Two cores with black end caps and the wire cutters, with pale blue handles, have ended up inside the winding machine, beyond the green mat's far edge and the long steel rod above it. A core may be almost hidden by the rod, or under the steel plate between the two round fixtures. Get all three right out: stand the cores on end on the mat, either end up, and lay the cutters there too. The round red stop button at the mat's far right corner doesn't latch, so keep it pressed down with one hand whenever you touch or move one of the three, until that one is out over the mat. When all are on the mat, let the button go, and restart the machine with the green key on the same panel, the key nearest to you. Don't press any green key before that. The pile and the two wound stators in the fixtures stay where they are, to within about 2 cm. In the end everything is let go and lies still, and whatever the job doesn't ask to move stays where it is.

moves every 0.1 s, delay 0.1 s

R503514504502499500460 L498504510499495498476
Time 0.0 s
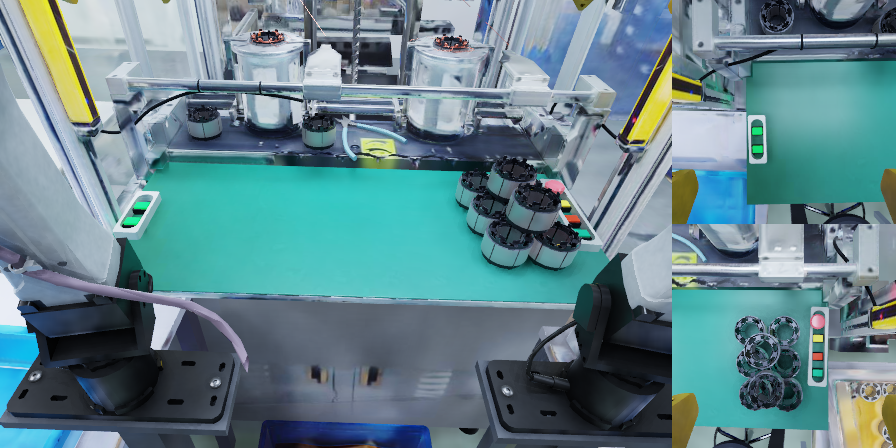C540 R576524370499588547600501499094 L442526375504589545600497495094

R506528508503498499460 L496507521498489497476
R504525505502497500460 L496506521498489497488
R505525503504497500460 L495504524499487497500
R506526507507497500460 L494498527502485497500
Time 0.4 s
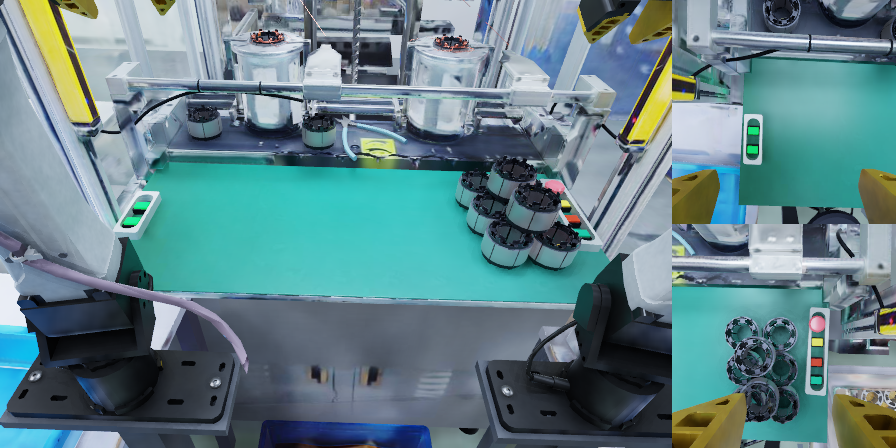C540 R578535373500588548600500501024 L441532380504592539600494504071

R506530506506496500476 L494497531503483497500
R506533507505496500495 L494500531501482497500
R506534508506495500500 L494500532501481496500
R506533507506495500500 L493500532502481497500
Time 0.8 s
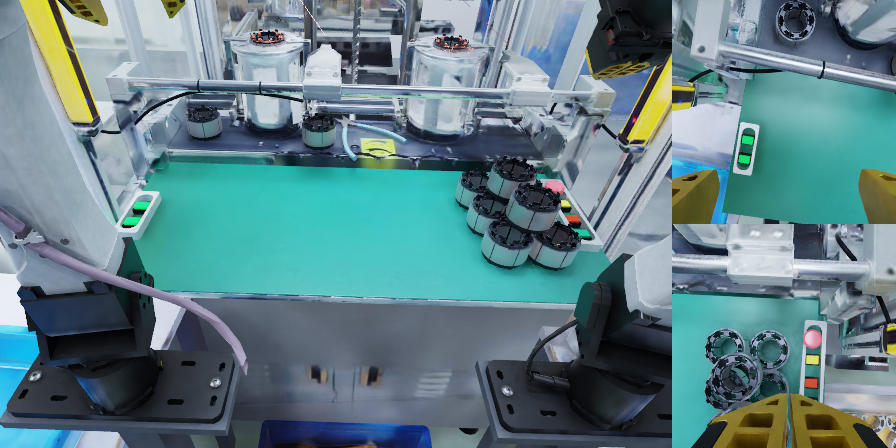C540 R581550376499584554600498503000 L440536390500593536597491523071

R505533506506495500500 L493500532502481497500
R505533508506495500500 L494501532501481497500
R505532507506495500500 L494501532501481497500
R506533508505496500500 L494504531501481497500
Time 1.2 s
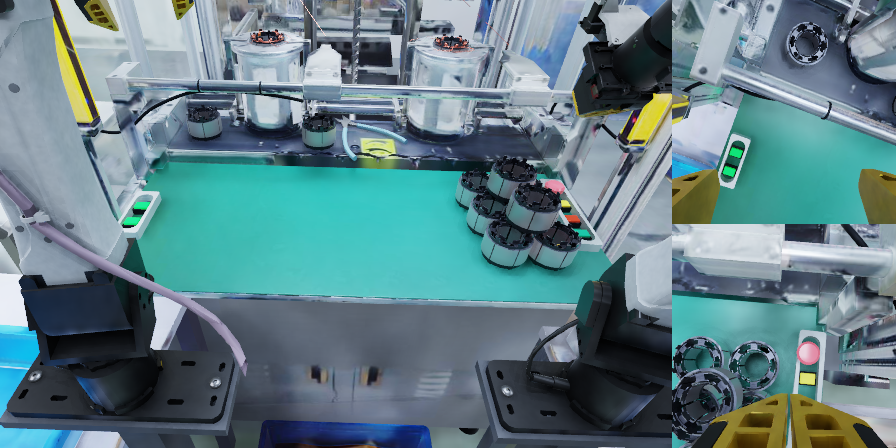C540 R583561379499581559600497506000 L438539399498594534592489537071

R506536508505496500500 L494506530500481497500
R506538508504496500500 L495506528500481497500
R506540507503495500500 L495508528500481497500
R506540509503495500500 L495510528500480498500
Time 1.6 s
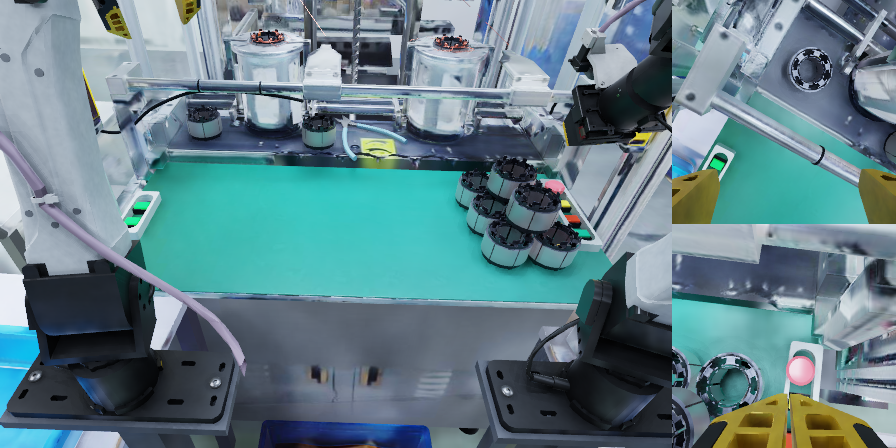C540 R587575383499577564599493509000 L437544409495595530582487555071

R505536508503496501500 L495509527500481498500
R503532506503496501500 L495514528499479498500
R503528505503496501500 L494518531499478497500
R502519503502497501500 L495514524500482498500
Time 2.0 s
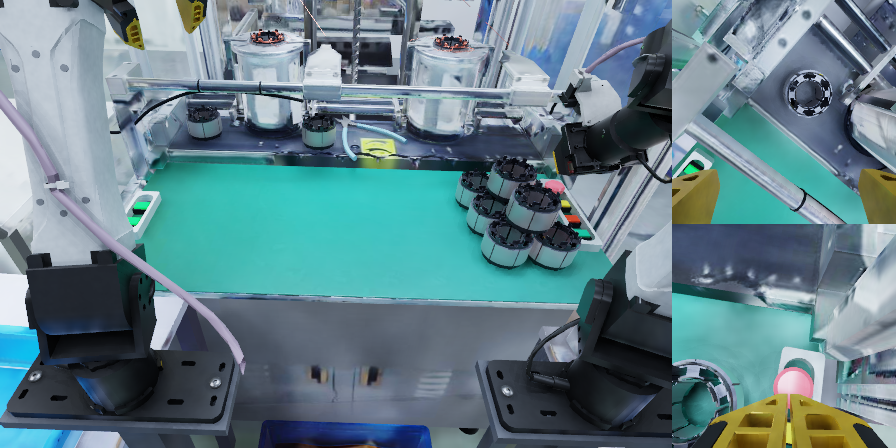C540 R589585386498574567599492512000 L436550416493596525572488569071

R501510500 L496518523500481498500
L496519523500480498500
R501499502 L497517522501482498500
R500499502 L497521518500484498500
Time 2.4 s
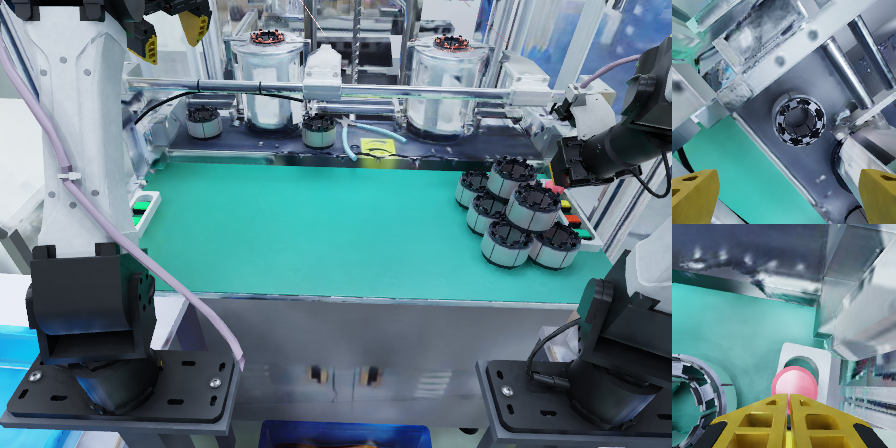C540 R589587385497575566599492513000 L435560423491598520557488582071

L498517516500486499500
L498513516502487500500
L498510512502490500500
L499508510502492500500
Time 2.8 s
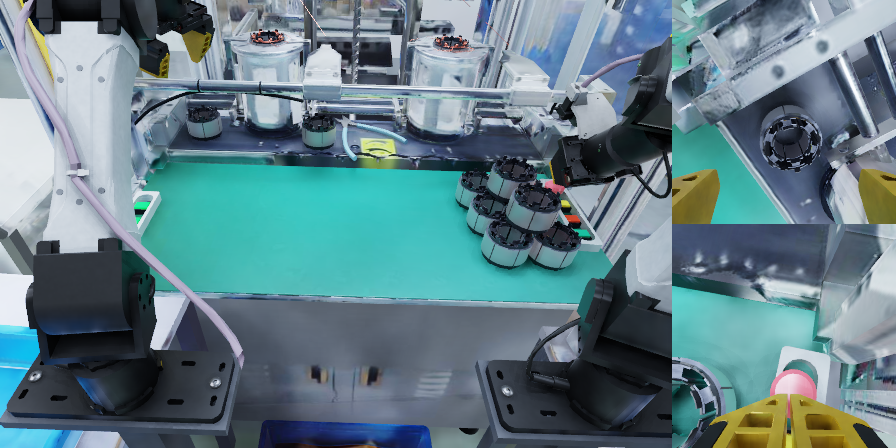C540 R589587386496574567599493513000 L435565426491598518548489587071

L499508510501493500500
L499509510501494500500
L499509509501494501500
L499506508502495501500
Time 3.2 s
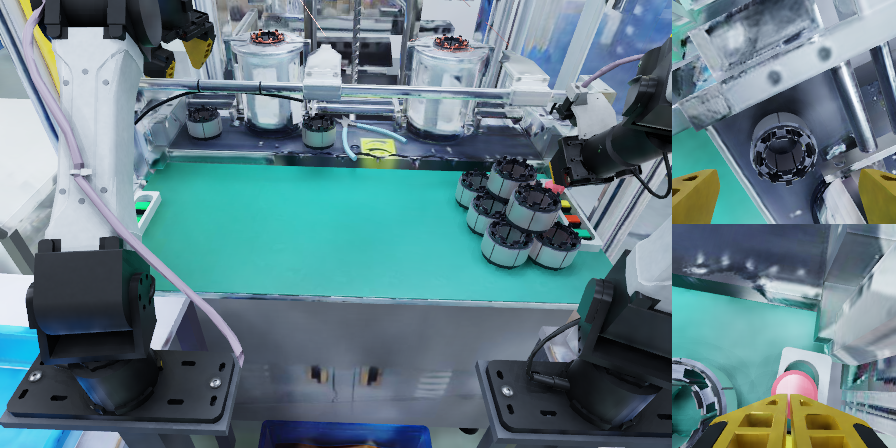C540 R588587386496574567599493514000 L435569427491598516543489590071

L499505509502495501500
L499507507501496501500
L499507506500497501500
L499502505
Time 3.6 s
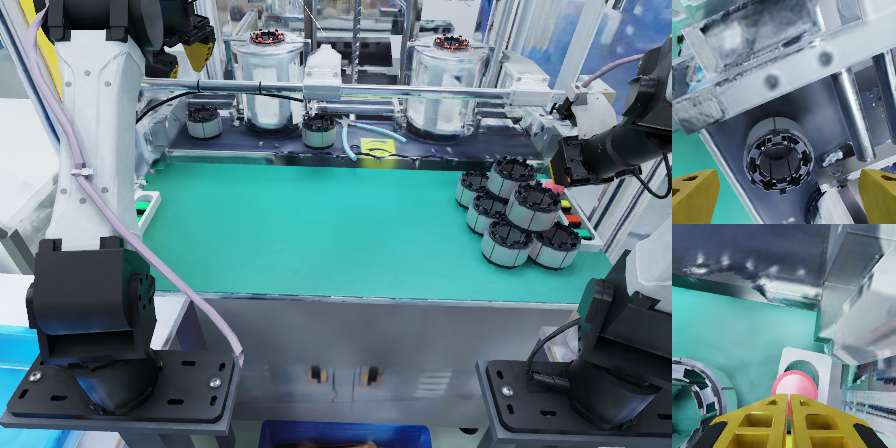C540 R588587386496574567599493514000 L435571429491598516539489591071

L499500505
L499498505
L499498505
L500498505
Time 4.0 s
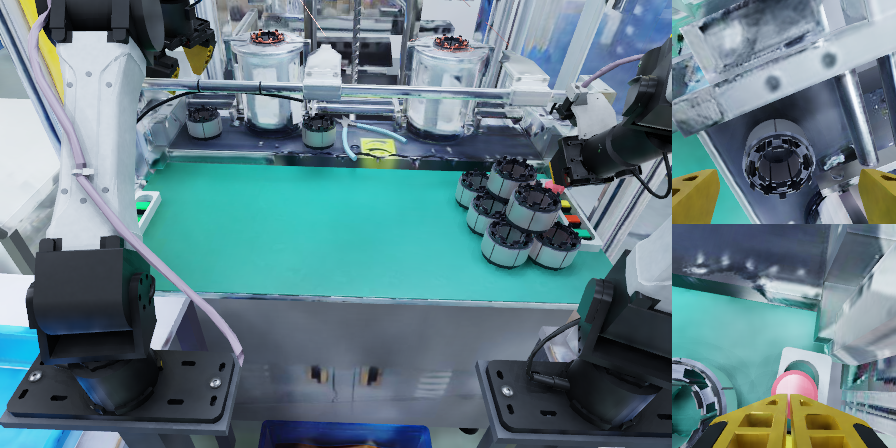C540 R588587386496574567599493514000 L434571429490598517539488591071

L500499503
hold
hold
hold
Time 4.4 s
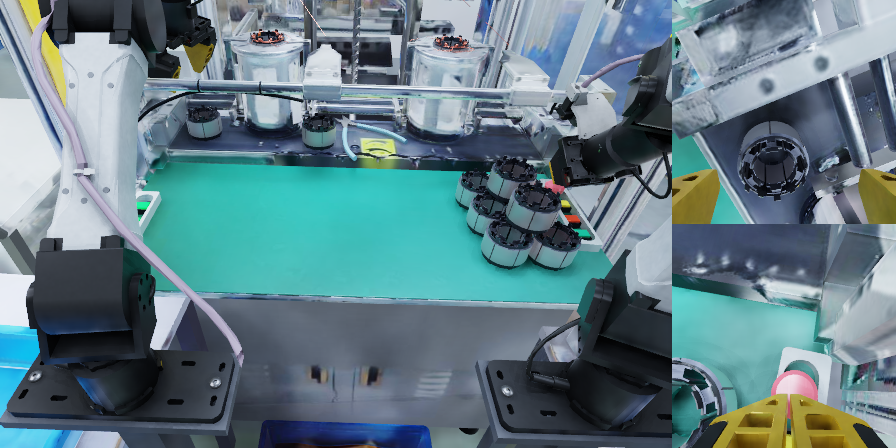C540 R589587386496574567599493513000 L434571430489598517538488592071

R502506502 L501509498497499500500
R504511504 L502519495493499499500
R503517500 L504526494491500498500
R500519495 L505529494491501497500
R499512495 L506525495493500495500
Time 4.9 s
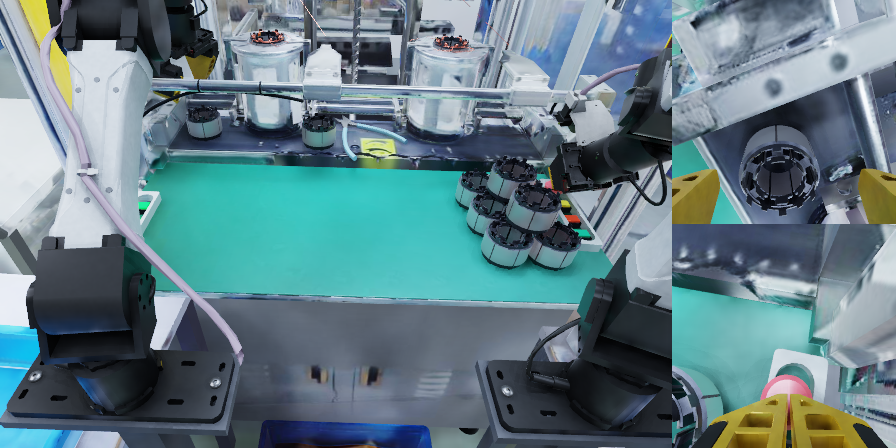C540 R590592386497573568599492513000 L435578429490599510538495592071

R498506497 L508521495494500493500
R498504497 L509518495495499492500
R498504497 L510517496496498491500
R498504497 L509515495496496491500
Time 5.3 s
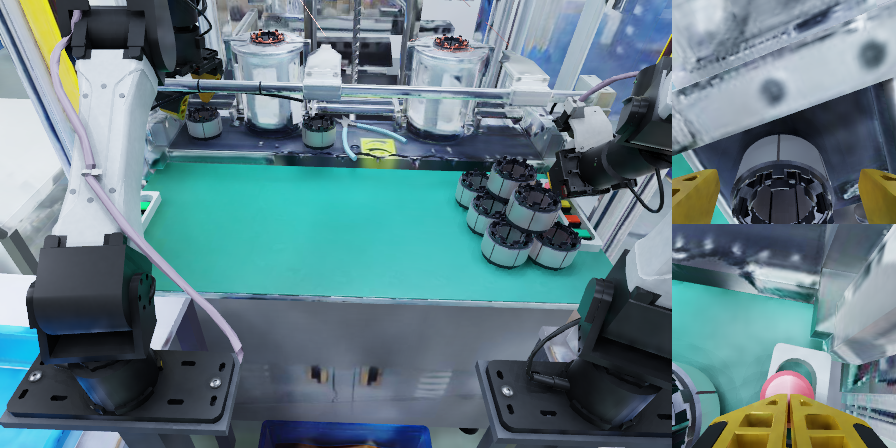C540 R590592386497573568599492513000 L437585428494600505537498593071

R499504497 L509514494496496491500
R499504497 L508511495496497493500
R499504497 L507511494496497493500
R499504498 L506510495497497493500
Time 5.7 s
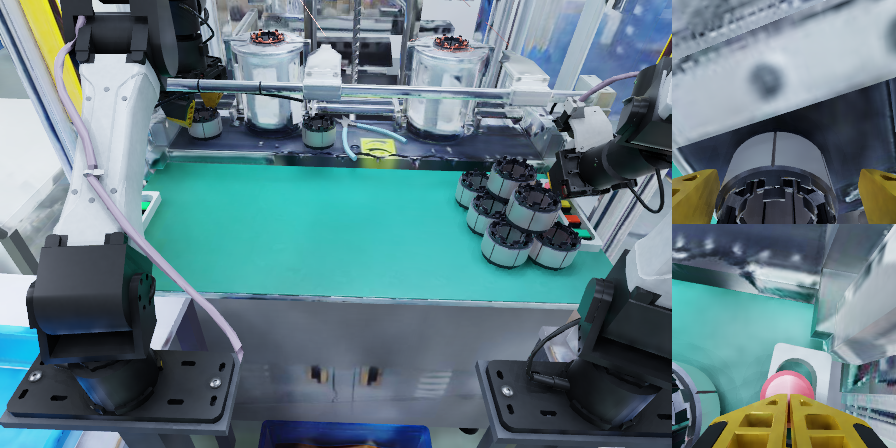C540 R590592386497573568599492513000 L438588428498600502535499594071

R499504498 L506509496497497493500
R499504498 L506510494496496493500
R499504498 L506512495497496492500
R499504498 L505510496497496493500
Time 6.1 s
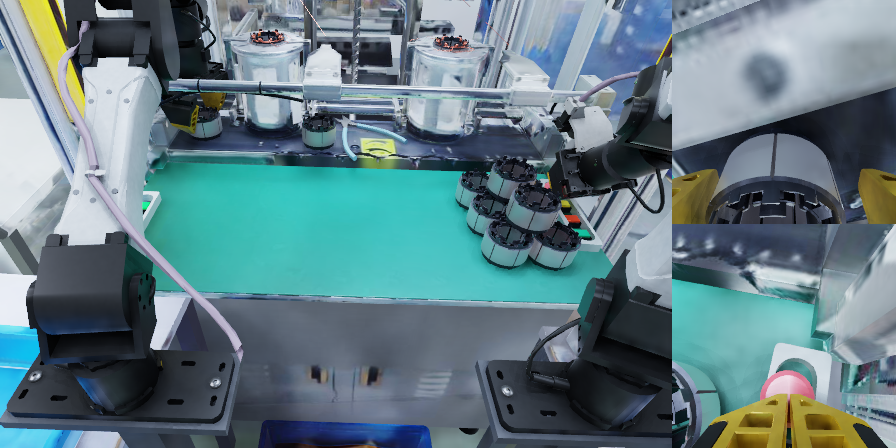C540 R590592386496573568599492513000 L440590427501600500532500595071

R499504498 L504507494497497494500
R499503498 L503506495498497494500
R499504498 L502504495498498495500
R499504498 L502504494498498495500
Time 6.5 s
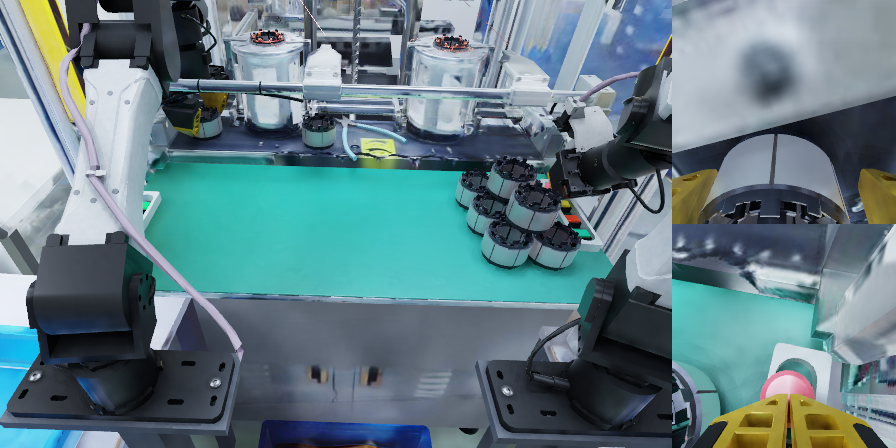C540 R590592386496573568599492513000 L440591427503600499531500595071

R499504498 L502504495498498495500
R499504498 L502504495498499495500
R499504498 L500502496499499497500
R499504498 L499502496
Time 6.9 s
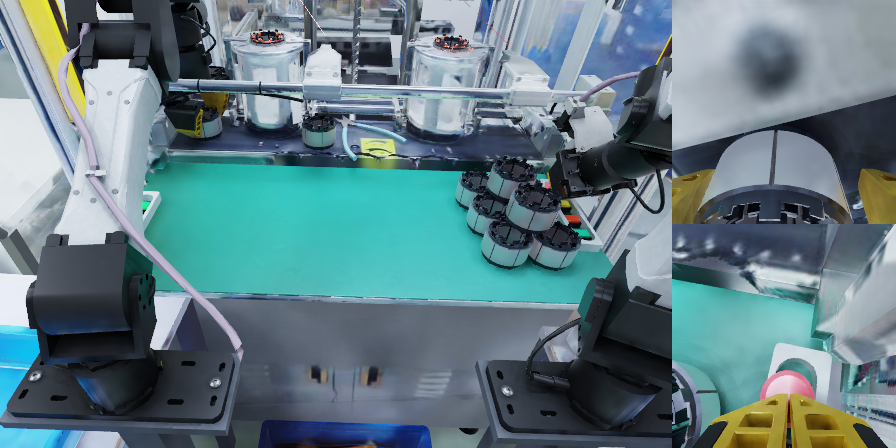C540 R590592386496573568599492513000 L441593426506600497530501595071

R499504498 L499499498
R499504498 L499495501
R499504498 L499495501
R499504498 L499495501
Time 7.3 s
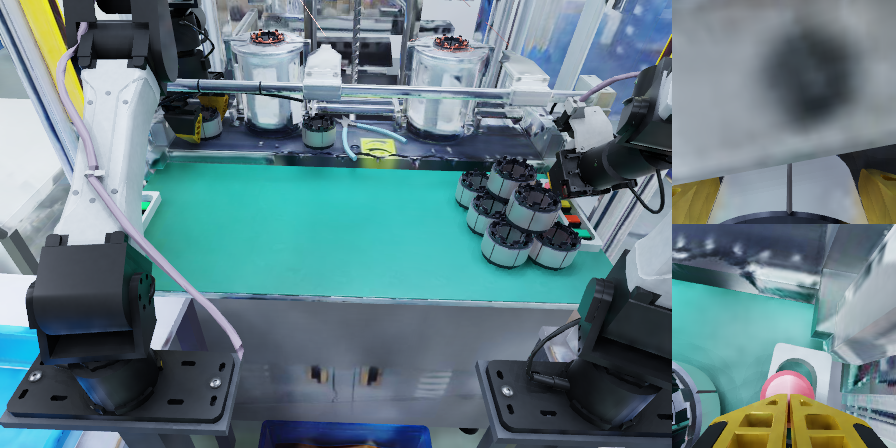C540 R590592386496573568599492513000 L441593426507600497530501595071

R499503498 L499494501
R499503498 L499495501
R499504498 L499495501
R499504498 L500495501
R499504498 L500495501501500500460
R499504498 L500495501501500500460
R499504498 L500495501501500500460
R499504498 L500495501501500500460
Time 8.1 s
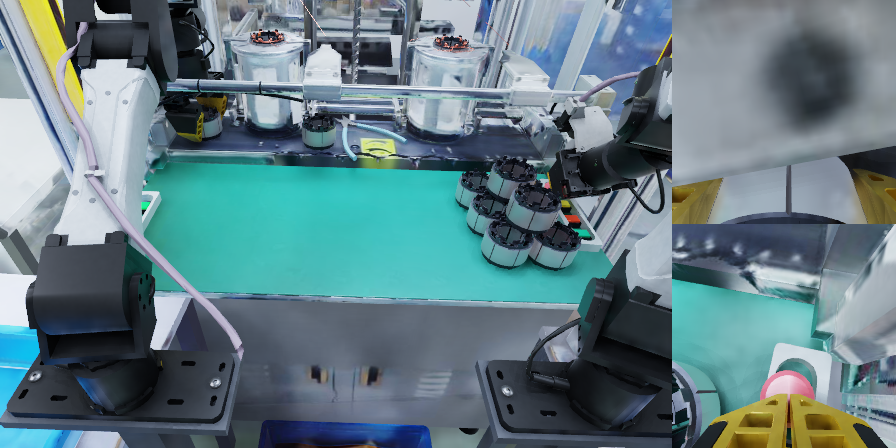C540 R590592386496573568599492513000 L441593426507600496530501595060

R499503498 L500495501501500500460
R499504498 L500495501
R499504498 L500496502
R499503498 L500496502
R499503498 L499496503
R499503498 L499496502
R499504498 L499496502
R499504498 L500497502
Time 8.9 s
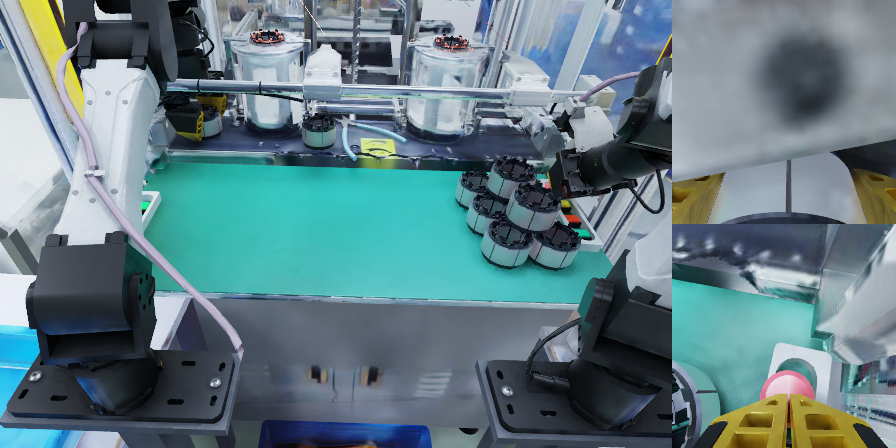C540 R590592386496573568599492513000 L441593426507600497530501595060

R499504498 L500498501
R499504498 L500498501
R499504498
R499504498
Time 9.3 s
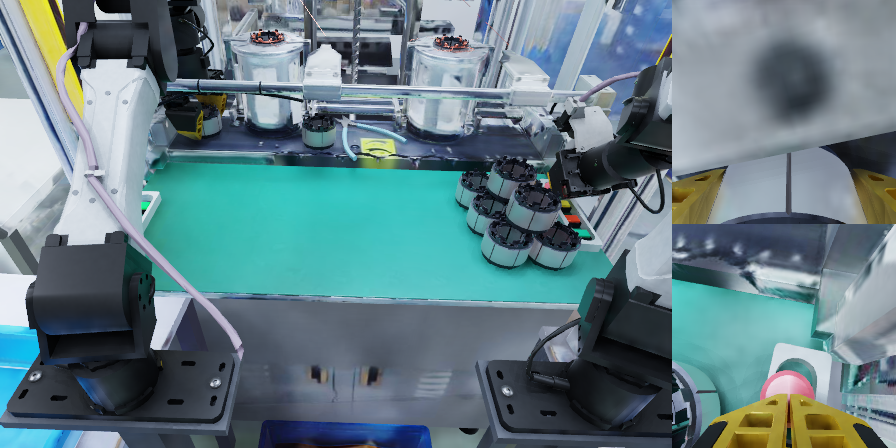C540 R590592386496573568599492513000 L441592426507600498530500595060

R499504498
R499504498
R499503498 L498494501501502502490
R499504498 L496489501502503504490
R499504498 L494485502503505507490
R499504498 L492482502504506509490
R499504498 L491481503504506510490
R499503498 L492481501503507510490
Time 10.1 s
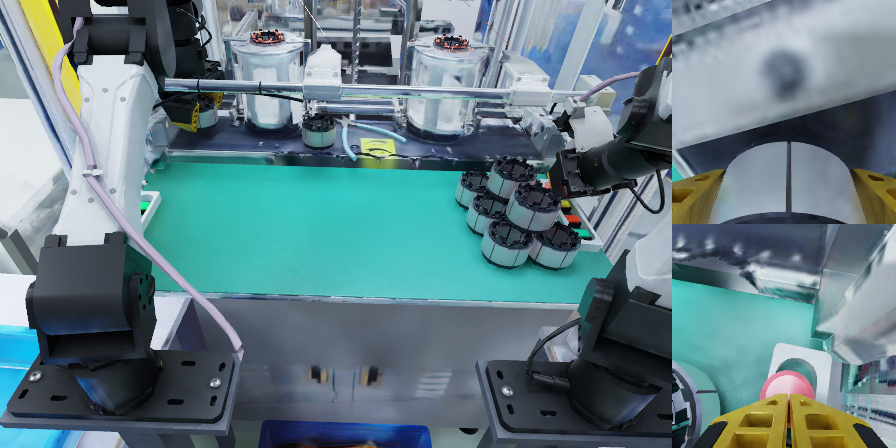C540 R590592386496573568599492513000 L439587427502600502532497595060

R499503498 L493481502503506510490
R499504498 L493479503504506510490
R499504498 L493474504506504510490
R499504498 L494470504507502509490
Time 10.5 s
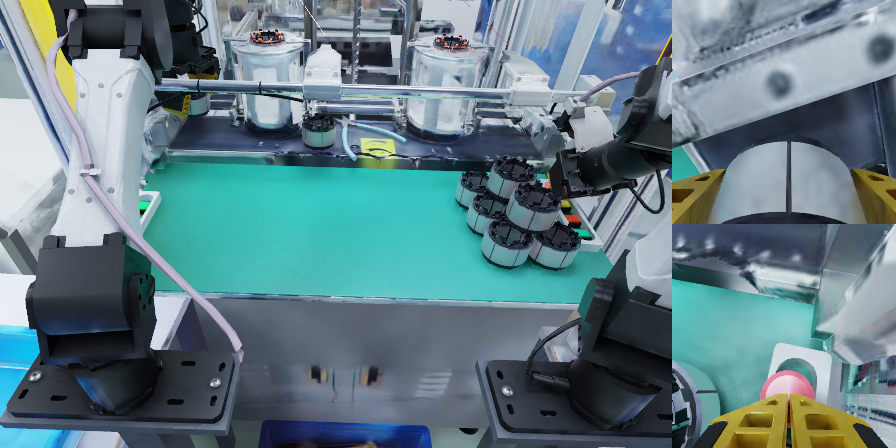C540 R590592386496573568599492513000 L436581428495600507536495593060

R499504498 L497464501507499507490
R499504498 L500462499507497506490
R499504498 L504453496509494504490
R499504498 L507444494510491504490
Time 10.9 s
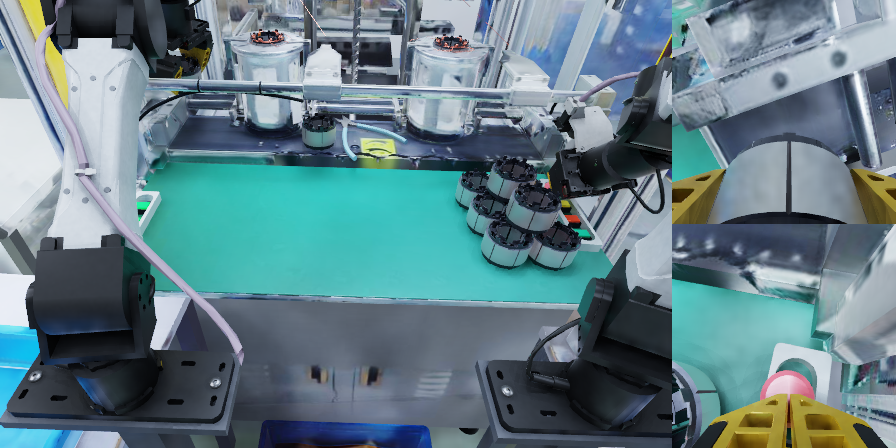C540 R590592386496573568599492513000 L435566427491598516533488594060

R499504498 L514438486512490504490
R499503498 L518439482513490504490
R499504498 L521456472509491503490
R499503498 L521477467504493503490
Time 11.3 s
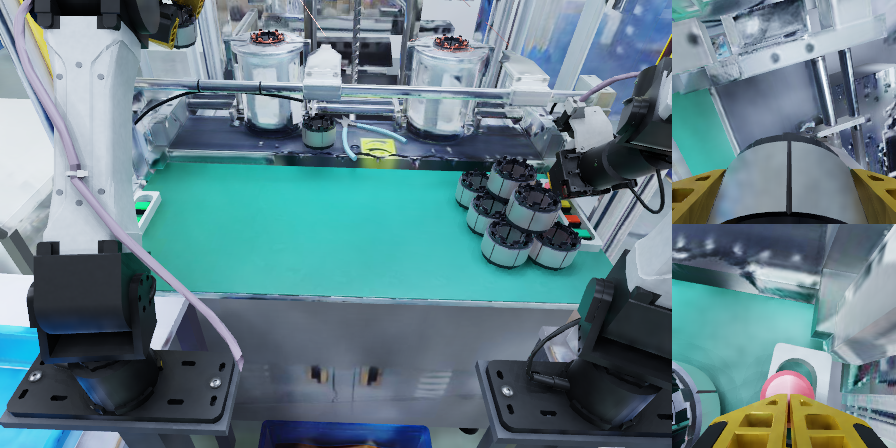C540 R590592386496573568599492513000 L440543419488594531526473593060

R499504498 L519495466500493503490
R499503498 L516512465496495502490
R499504498 L513519464496496501490
R499503498 L511522461495497501490
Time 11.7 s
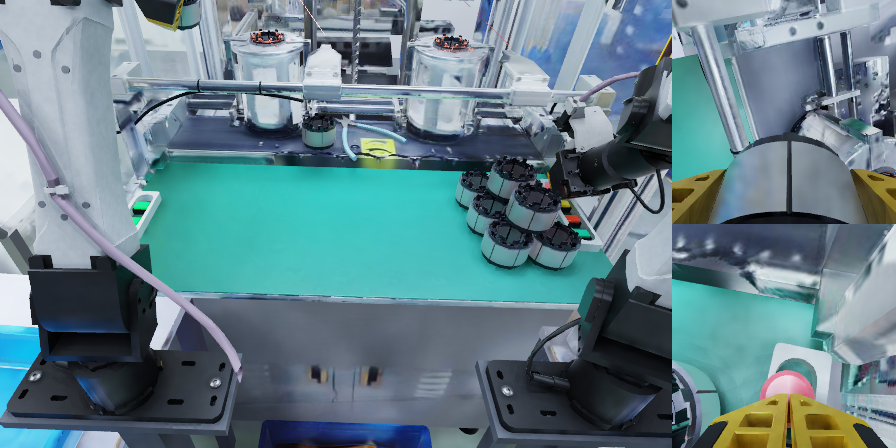C540 R590592386496573568599492513000 L445541408488594532522471593060

R499503498 L507518474496498501490
R499504498 L506523477495499501490
R499504498 L505532476494500500490
R499504498 L507541467491501499490
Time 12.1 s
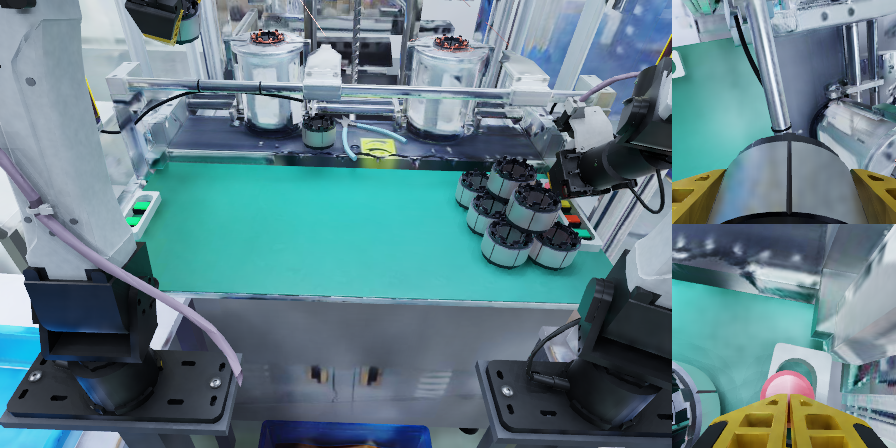C540 R590592386496573568599492513000 L446544398488594531521472594060

R499504498 L507532477493501499490
R499504498 L506533480493502498490
R499504498 L506539480493502497490
R499504498 L505548474490503497490
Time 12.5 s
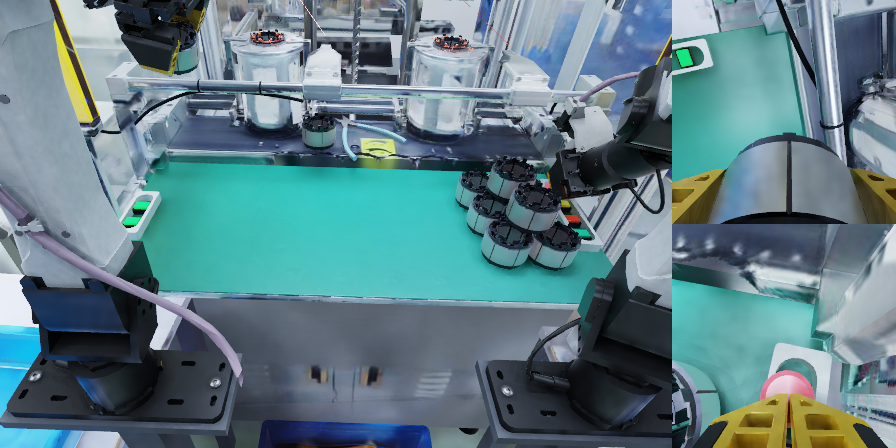C540 R590592386496573568599492513000 L447551390490596528521475595060

R499504498 L505538481491503498490
R499503498 L502539483491503497490
R499503498 L500544484491504497490
R499504498 L499552479489504496490
